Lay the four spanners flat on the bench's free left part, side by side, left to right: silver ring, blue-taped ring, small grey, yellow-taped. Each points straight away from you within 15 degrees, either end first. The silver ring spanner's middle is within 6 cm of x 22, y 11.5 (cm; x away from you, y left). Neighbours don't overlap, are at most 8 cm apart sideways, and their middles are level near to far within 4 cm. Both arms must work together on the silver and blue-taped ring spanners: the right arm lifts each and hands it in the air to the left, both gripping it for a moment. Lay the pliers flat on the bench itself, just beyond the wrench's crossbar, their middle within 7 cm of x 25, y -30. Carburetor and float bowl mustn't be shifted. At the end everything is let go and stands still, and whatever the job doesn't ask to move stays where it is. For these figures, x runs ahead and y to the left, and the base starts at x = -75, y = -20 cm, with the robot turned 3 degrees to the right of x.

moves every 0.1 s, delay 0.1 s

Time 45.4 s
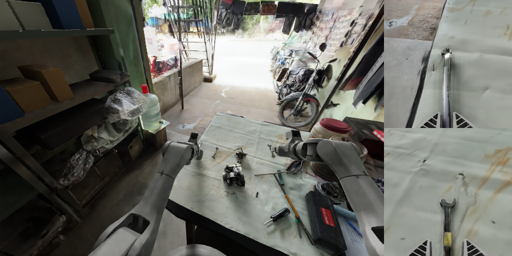C537 R622653396513570570598499482029e591597260 L507659400521570569596500471008e451599270 E500536

hold
R502505510 L500500500500500500514
R505510521 L500499500500500500512
R507507528501501500500 L498492496500500500511
R508504528 L497484492
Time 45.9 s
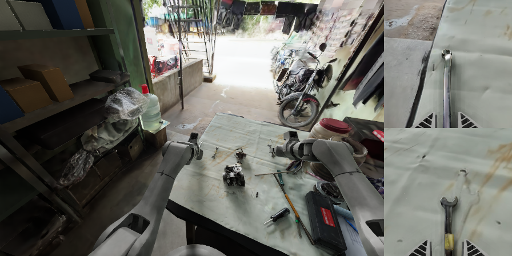C537 R623658400513571569598499482029e591596264 L507658400521569569596500471018e450599270 E500536

R503502518 L489472482
R501500509 L482462474499501501500
R499501502 L465463475501511500506e446501493
R499501500 L451470477502520498506
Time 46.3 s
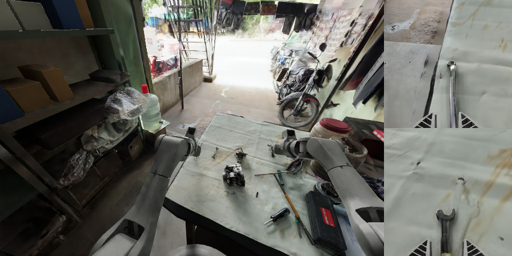C537 R624660405514571570598499481029e590594268 L504645393524569569595499468020e445600267 E500536

R499502498 L432479484503519501507
R499502498 L435483487504518502505
R499502498 L455490492503513501500
R499503496 L468495495502507502500
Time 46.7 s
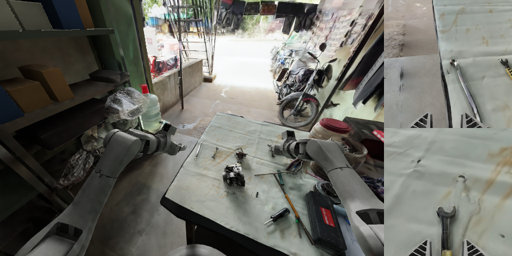C537 R624661404514570570598499481030e590594267 L484635387543565563583499444027e413593264 E500536

R499504495 L487499495500503501500
R499506495 L495501497e489492500
R499505494500500500471 L501501498e493494501
R498504493499500500471 L497500501
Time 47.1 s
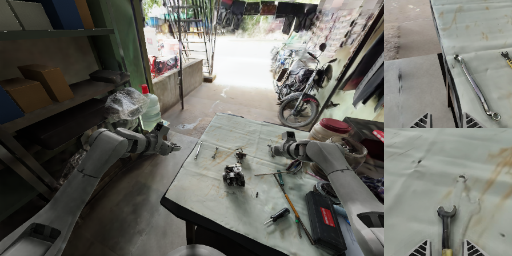C537 R624661404514569571598499482021e590595266 L479634386545565561580500440028e405589262 E500536

R499504494499500500488
R500504496499500500492
R500504496499501501492
R501504496499501501492
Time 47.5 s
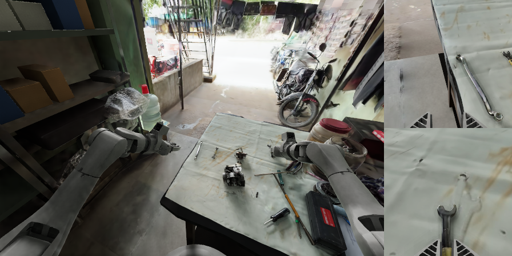C537 R623661403514569571598499482009e590596265 L479634386545565561580500441028e404588263 E500536

R500504496
R500504497
R500504497
R500504497
R500504497
R500504497
R496490497
R491476497
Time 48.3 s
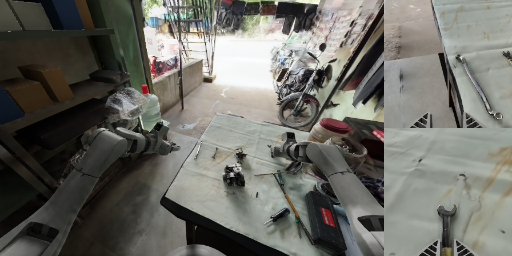C537 R623661403514569571598499481009e589596265 L479634386545565561580500441028e404588263 E500536

R477457500
R464448501500501500492
R445459503501502500492
R433475504501503501492
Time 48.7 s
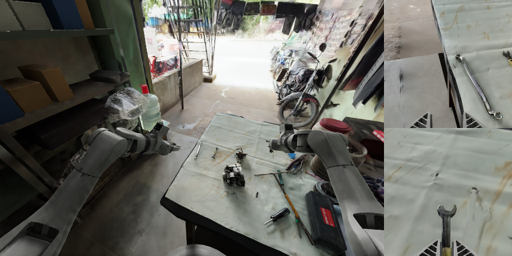C537 R613646401516570569598498479009e584597267 L479634386545565561580500441028e404588262 E500536

R424490504501502502492
R422494504501502502492e451506504
R424497503e452503501
R427495504501502501492
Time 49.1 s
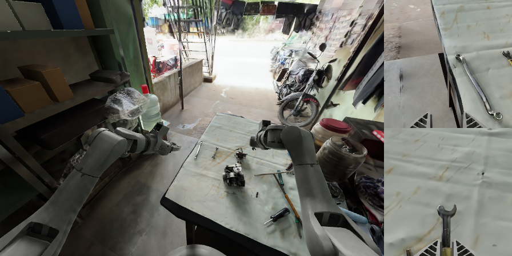C537 R586643401519570569597498476009e564600269 L479634386545565561580500441028e404588262 E500536

R427495504501503501492
R426495504501503501492
R427496504501503501492
R428496503501503501492
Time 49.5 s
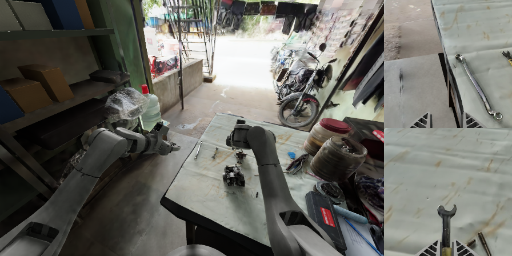C537 R557643401521570568596498472009e544598268 L479634386545565561580500441028e404588263 E500536

R431501503501503501492e450482496
R434506503500503501492e453479496
R445518502
R465527503
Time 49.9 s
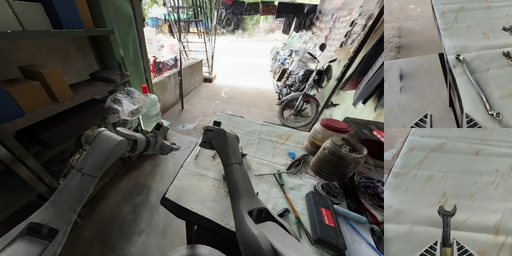C537 R531646401524570567595498468009e528593266 L479634386545565561580500441028e404588262 E500536

R486531503
R494529502
R500520500
R500513497
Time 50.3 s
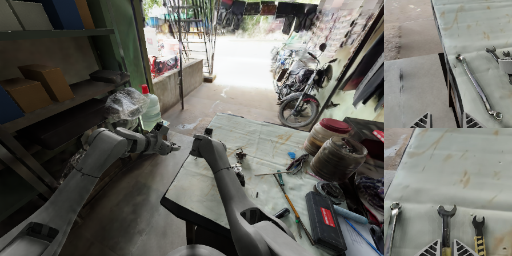C536 R525657402523570567595499468009e526592265 L479634386545565561580500441028e404588263 E500536

R500507498
R500505499
R500503500
R499502500
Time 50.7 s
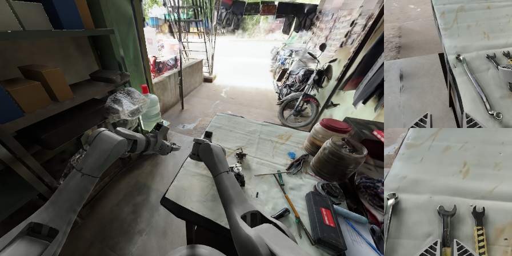C537 R525660401524570567595499468009e527593264 L479634386545565561580500441028e404588263 E500536

hold
hold
hold
hold
hold
